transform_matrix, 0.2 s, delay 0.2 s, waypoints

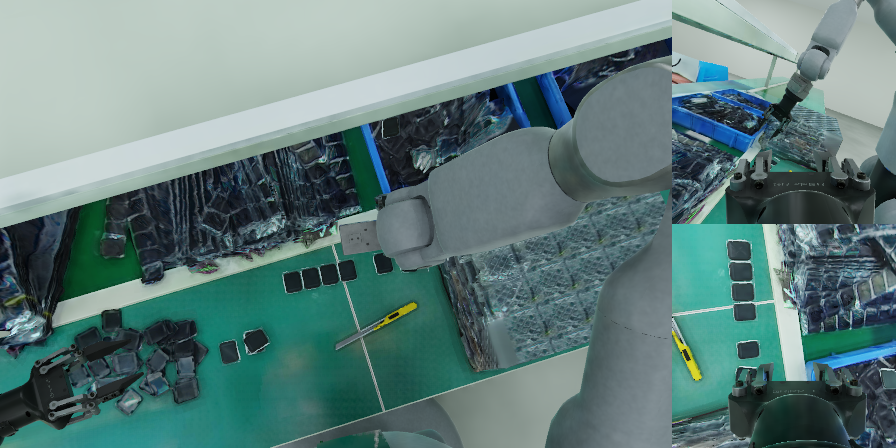R 401 -133 115, 30 0 -95, 95 -5 30, 50. L 249 261 283, 23 -96 -16, -91 -27 32, 51. Camera 145 5 1157, 25 -5 -97, -21 -98 0
right matrix: 0.046 0.953 0.299 0.401 0.999 -0.047 -0.005 -0.133 0.009 0.299 -0.954 0.115; gripper: 0.050
left matrix: 0.348 -0.909 0.230 0.249 -0.076 -0.272 -0.959 0.261 0.934 0.317 -0.164 0.283; gripper: 0.051

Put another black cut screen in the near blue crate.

right matrix: 0.033 0.974 0.223 0.384 0.999 -0.037 0.014 -0.130 0.022 0.222 -0.975 0.097; gripper: 0.051
left matrix: 0.348 -0.909 0.231 0.250 -0.077 -0.273 -0.959 0.262 0.934 0.315 -0.165 0.283; gripper: 0.052
